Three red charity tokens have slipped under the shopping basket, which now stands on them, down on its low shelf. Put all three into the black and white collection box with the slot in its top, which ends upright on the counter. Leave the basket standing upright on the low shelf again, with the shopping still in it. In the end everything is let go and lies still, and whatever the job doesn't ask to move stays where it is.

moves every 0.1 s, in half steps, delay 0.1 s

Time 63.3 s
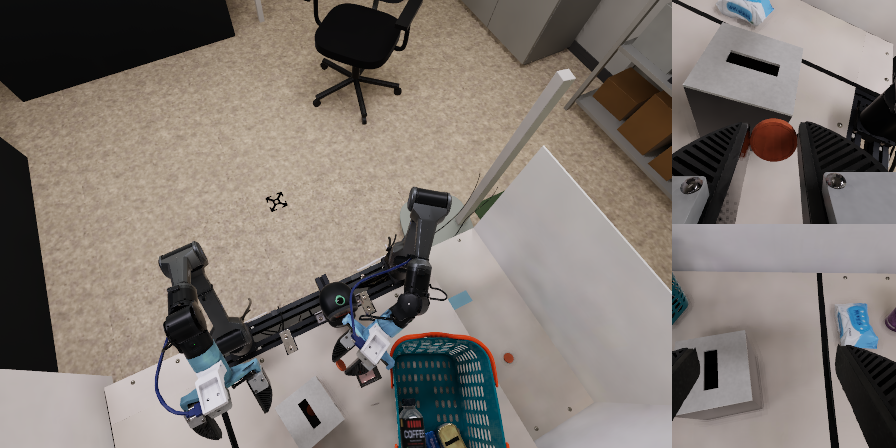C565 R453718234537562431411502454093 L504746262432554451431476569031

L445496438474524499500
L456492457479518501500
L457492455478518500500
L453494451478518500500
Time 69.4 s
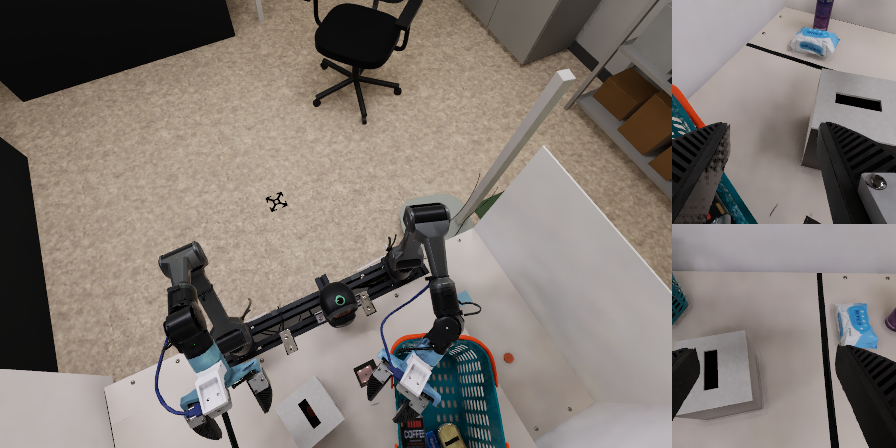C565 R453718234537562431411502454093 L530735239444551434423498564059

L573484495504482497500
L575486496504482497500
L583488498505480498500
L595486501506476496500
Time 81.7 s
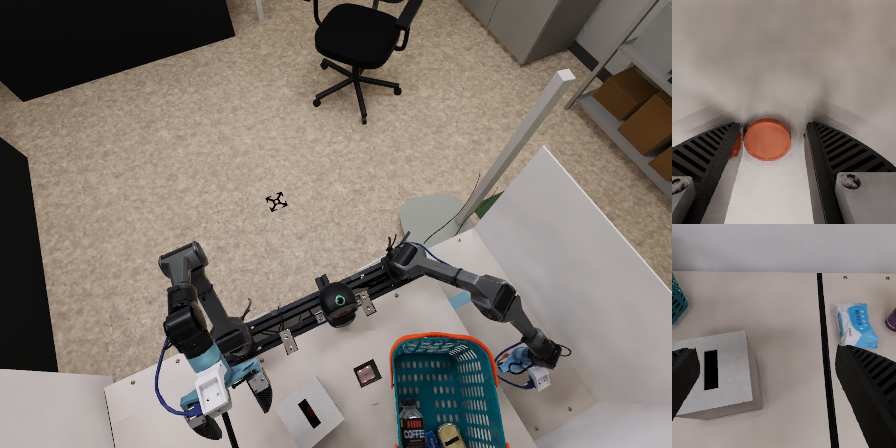C565 R453718234537562431411502454093 L651838273496600503409497459039

L510502507498496499488
L514502509499496497488
L515502510499496497488
L515502510499496497494
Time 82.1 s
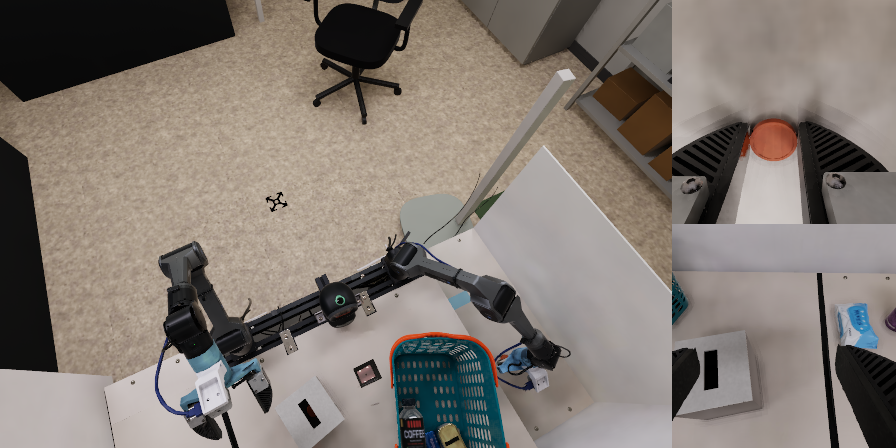C565 R453718234537562431411502454093 L650838273495600503409497459031

L515502510499496497494
L515478510499496497494
L515456510499496497504
L511414501493500497500
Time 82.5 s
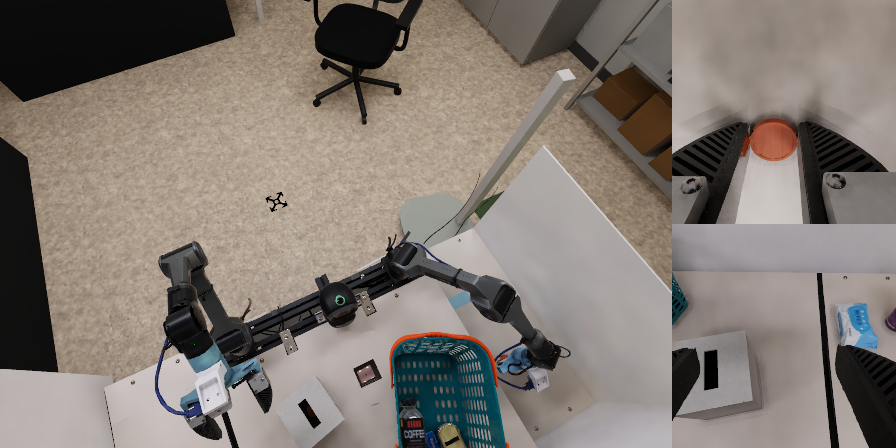C565 R453718234537562431411502454093 L650838273495600503409497459031

L510374489486502493500
L514338471477506489500
L513324455467508486500
L505324453465510485500
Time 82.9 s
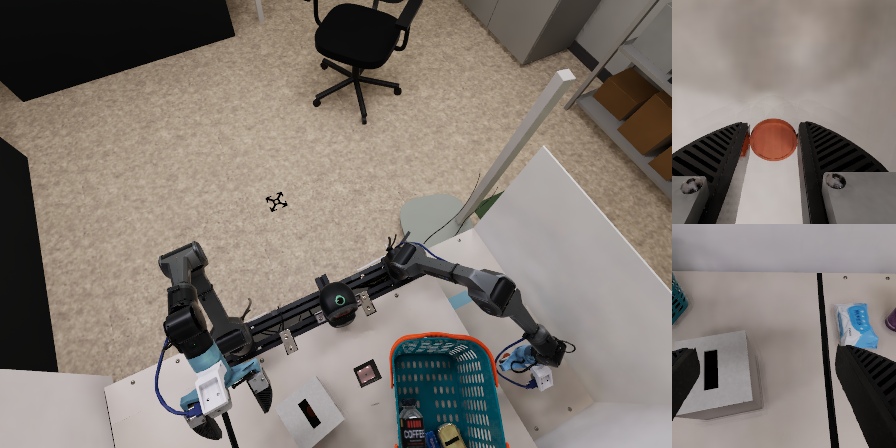C565 R453718234537562431411502454093 L648824272495600499407495462031

L497328456464510487500
L491328458464510487500
L489328459464510487500
L484326459463510484500
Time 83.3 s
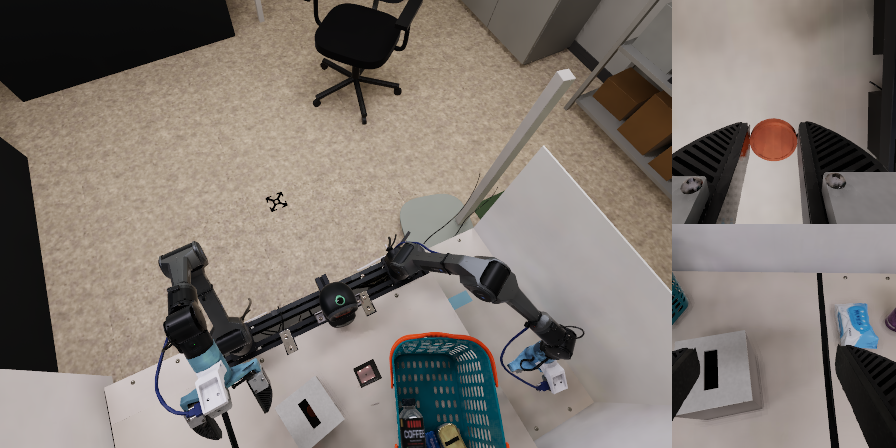C565 R453718234537562431411502454093 L645802266499599484405494470031

L481326462461512484500
L475326464461512484500
L473326465459512485500
L466328466459512485500
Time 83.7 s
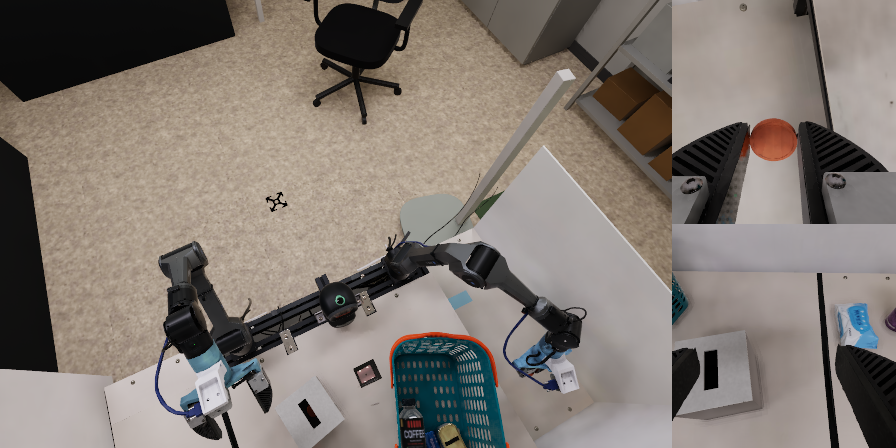C565 R453718234537562431411502454093 L640780260501595468403494477031

L457330466459514485500
L445334467460516485500
L434338466460518485500
L415350465461522488500
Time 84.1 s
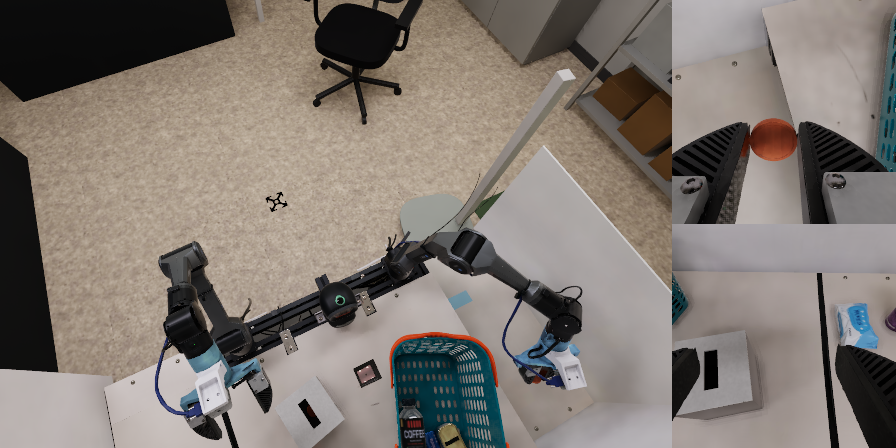C565 R453718234537562431411502454093 L632758255503587451401495486031

L401360466461524488500
L403384471467524491500
L408402475470522492500
L414416481474520494500
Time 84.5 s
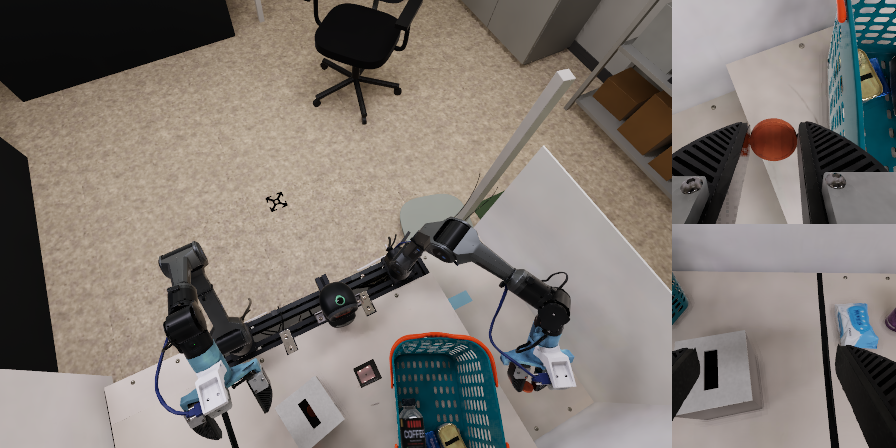C565 R453718234537562431411502454093 L617743250497578438400497500031

L442430487480512495500
L442434487480512495500
L431438487480514495500
L417436484478518496500
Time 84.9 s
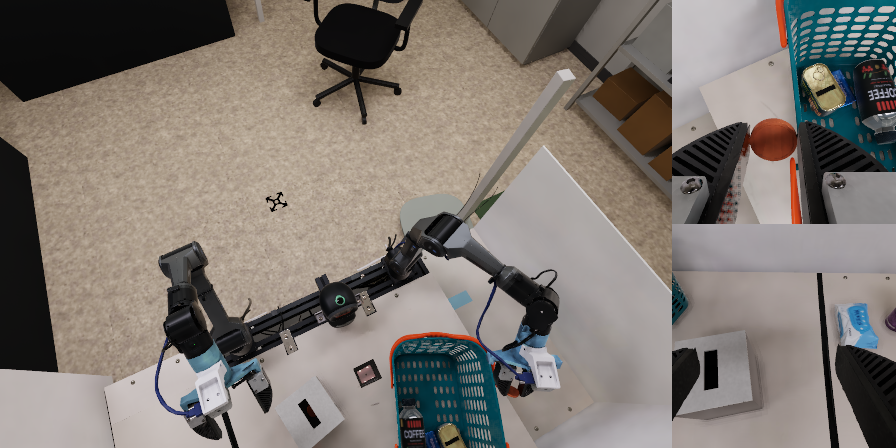C565 R453718234537562431411502454093 L606739247491575434401496509031

L439438488478512494500
L442440487478512494500
L434444486478514496500
L421446484478516496500
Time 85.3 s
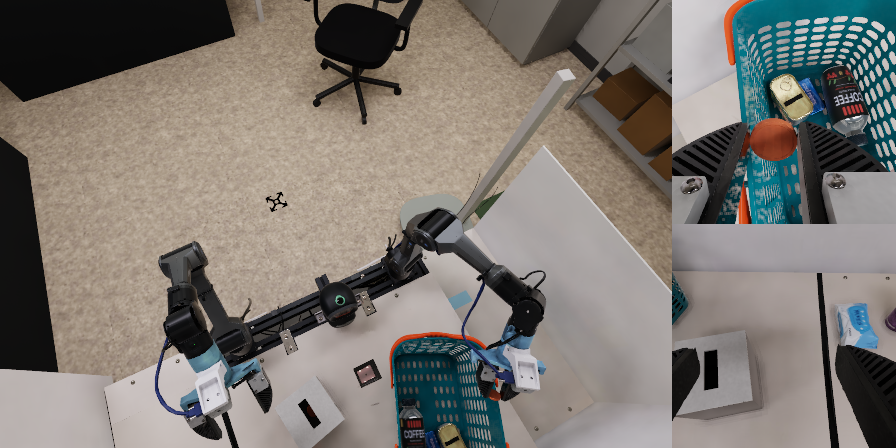C565 R453718234537562431411502454093 L594737245483571432402495519031

L439446488479512497500
L439448488479512497500
L433450488478512496500
L420452486477516498500
